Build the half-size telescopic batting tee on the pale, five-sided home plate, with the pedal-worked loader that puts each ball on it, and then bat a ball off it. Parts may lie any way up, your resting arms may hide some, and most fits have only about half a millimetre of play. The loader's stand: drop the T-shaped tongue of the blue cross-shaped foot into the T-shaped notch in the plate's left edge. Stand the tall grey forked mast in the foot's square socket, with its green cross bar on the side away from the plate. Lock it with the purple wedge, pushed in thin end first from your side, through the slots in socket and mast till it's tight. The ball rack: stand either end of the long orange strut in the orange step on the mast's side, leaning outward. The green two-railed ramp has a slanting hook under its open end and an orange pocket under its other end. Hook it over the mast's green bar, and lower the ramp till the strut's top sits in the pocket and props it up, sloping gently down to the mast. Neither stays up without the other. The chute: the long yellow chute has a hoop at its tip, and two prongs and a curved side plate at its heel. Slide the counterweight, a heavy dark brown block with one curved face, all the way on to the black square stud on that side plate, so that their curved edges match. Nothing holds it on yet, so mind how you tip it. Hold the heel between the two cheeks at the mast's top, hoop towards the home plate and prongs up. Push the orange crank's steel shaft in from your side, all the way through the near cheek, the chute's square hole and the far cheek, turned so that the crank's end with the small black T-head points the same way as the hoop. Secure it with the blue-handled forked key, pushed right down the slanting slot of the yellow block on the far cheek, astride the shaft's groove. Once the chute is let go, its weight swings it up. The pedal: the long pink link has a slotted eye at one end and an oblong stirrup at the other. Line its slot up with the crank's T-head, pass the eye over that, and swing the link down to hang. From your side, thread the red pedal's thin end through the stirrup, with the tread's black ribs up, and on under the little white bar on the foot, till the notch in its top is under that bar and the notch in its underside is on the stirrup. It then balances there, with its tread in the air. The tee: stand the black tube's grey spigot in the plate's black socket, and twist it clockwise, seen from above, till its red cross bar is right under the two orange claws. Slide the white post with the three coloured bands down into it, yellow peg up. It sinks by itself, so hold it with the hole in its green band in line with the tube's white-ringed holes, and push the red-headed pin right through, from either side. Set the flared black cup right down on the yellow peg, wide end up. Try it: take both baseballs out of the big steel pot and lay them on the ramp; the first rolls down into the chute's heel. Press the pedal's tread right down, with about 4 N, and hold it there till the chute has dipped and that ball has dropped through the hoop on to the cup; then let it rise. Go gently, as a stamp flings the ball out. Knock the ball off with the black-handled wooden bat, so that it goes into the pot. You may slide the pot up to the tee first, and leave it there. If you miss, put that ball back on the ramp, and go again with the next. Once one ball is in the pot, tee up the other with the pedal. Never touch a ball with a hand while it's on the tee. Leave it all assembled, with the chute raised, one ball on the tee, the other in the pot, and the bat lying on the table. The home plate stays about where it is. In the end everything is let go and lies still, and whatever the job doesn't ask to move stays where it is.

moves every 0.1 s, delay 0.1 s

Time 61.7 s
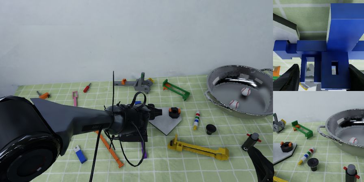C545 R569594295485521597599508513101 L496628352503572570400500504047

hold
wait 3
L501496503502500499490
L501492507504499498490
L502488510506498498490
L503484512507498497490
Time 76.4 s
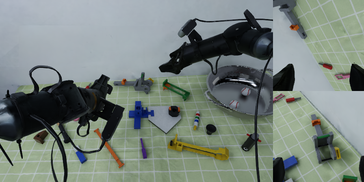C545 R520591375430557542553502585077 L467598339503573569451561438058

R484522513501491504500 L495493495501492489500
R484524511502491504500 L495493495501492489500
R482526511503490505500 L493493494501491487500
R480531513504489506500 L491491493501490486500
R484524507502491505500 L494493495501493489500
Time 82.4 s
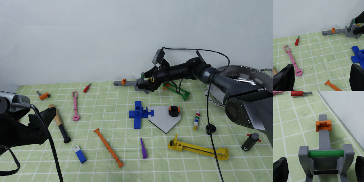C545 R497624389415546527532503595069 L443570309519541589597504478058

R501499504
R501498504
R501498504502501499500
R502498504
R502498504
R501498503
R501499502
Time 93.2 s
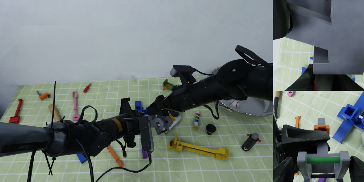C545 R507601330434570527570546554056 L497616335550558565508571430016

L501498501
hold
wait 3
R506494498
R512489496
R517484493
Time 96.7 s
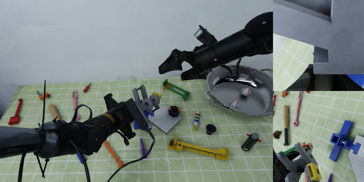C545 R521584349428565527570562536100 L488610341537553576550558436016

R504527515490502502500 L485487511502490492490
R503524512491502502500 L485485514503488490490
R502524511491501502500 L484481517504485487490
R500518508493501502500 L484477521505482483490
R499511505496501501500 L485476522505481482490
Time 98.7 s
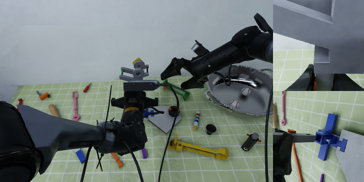C545 R523598355428567518570568522100 L493603356505526596600501495016

L500508500
L499507500
L499504500
hold
hold
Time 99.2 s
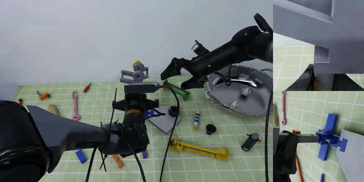C545 R523598355428567518570568522100 L493606356503527596600499497016

hold
L500502500
L500503500
L500504500
L500505500
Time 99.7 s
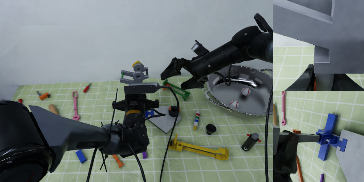C545 R523598355428567518570568522100 L493606356503526597600499497016

L500505500
L499505499
L499505499
L499505499
L499505499
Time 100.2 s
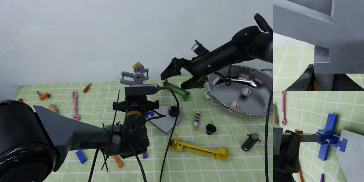C545 R523598355428567518570568522100 L493607356503525597600499497016

L499505499
L499505500
L499505500
L499505500
L499505499
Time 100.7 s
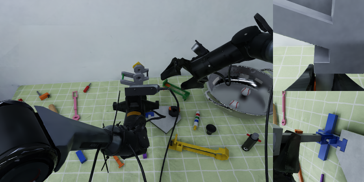C545 R523598355428567518570568522100 L493607356503525597600499497016

L499504499
L500504500
L500504500
L500504499
L500504499
L500504499
L500503499
L500503499
L500503500
L500503500
L500503499
L500503499
L500503499
L500502500
L500502500
L500502500
L501502499
L501502499
L500501499
L498500499
L498501498
L498500498
L499500498
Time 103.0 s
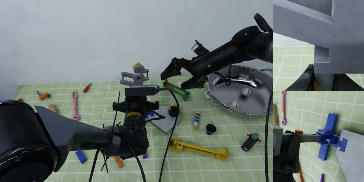C545 R523598355428567518570568522100 L493609356503526597600500496016

L499495500
L499493500
L499493500
L499493500
L499492500
L499492500
L499493500
L499493500
L499493500
L499493500
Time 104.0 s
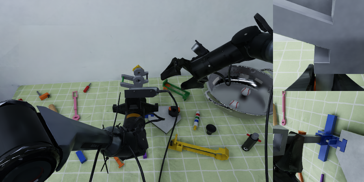C545 R523598355428567518570568522100 L493610356504527596600499496016

L499494501
L499494501
L500494501
L500495501
L500495501
L500495501
L500495501
L500495501
L500496501
L500496501
L500496501
L500496501
L500496501
L500496501
L500497501
L500497501
L500500501
L500503502
L501504502
L501508502
L502513501
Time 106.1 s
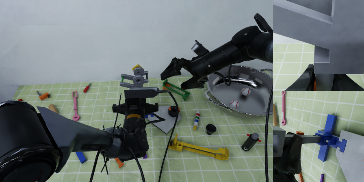C545 R523598355428567518570568522100 L493609355503525597600500497016

L502515501
L502517501
L502520501
L502521501497502500490
L501522501497502500490
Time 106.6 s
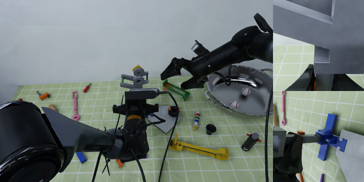C545 R523598355428567518570568522100 L493610355503523597600500497016

L501523500497501500490
L501523500496501500490
L501521500496501500490
L501521500495501500490
L500521500495501500490
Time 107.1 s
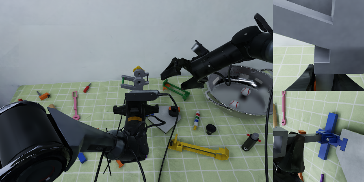C545 R523598355428567518570568522100 L493610356503521598600500497016

L500522500494501500490
L500522500494501500490
L500500500500500500490
L500500500
L500502500
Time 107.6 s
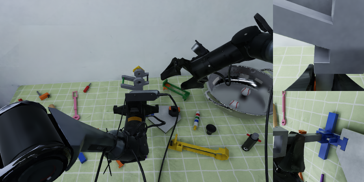C545 R523598355428567518570568522100 L493610356503520598600500497016

L500502500
L500502501497500500490
L500503502496500500490
L500503503494500501490
L500503503494500500490
L500503502495500500490
L500503501
L500503501
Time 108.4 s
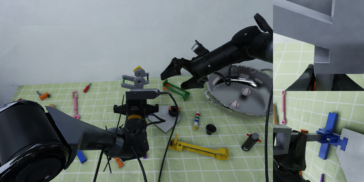C545 R523598355428567518570568522100 L493611356503525597600500497016

L500505500
L500506500
L500508500
L500507500
L500505500
L500504500
L500503500
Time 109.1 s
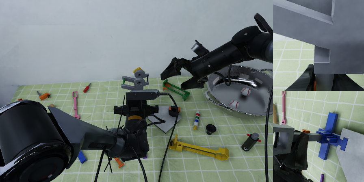C545 R523598355428567518570568522100 L493613357503526597600500497016

L500503500
L500503500
L500503500
L500502500
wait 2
L500503500
L500505501
L500506501
L500507500
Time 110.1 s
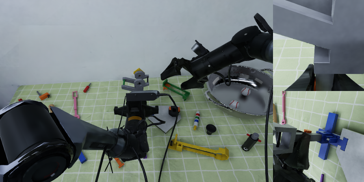C545 R523598355428567518570568522100 L493614357503526596600500497016

L500504500
hold
hold
hold
L500500500
L500502500499500500490
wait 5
L500501500499500500514
L500501500499500500512
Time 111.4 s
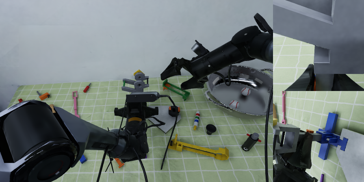C545 R523598355428567518570568522100 L493616357503527596600500497017

L500501500500500500509
hold
hold
L499498501
L500498501
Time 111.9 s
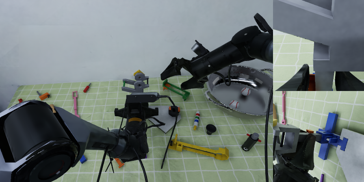C545 R523598355428567518570568522100 L493617357503528596600500496027

hold
hold
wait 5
L500499494
L500497488
L500494477
